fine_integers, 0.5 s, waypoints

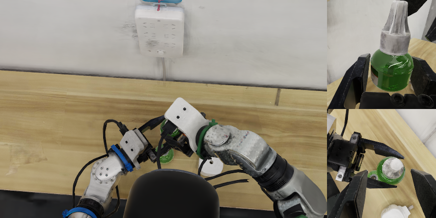R 267 18 171, 30 57 -76, 87 -49 -3, 49. L 281 26 125, 70 -72 -2, -72 -70 -1, 43. Camera 15 7 1175, 28 4 -96, 14 -99 0
26716,1761,17124,-22888,-13274,-8184,4871,28086,2632,12522,17696,-7535,17405,4252

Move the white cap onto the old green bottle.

27807,2869,15258,-23104,-13259,-8351,1558,28191,2774,12599,17663,-7296,17479,3137
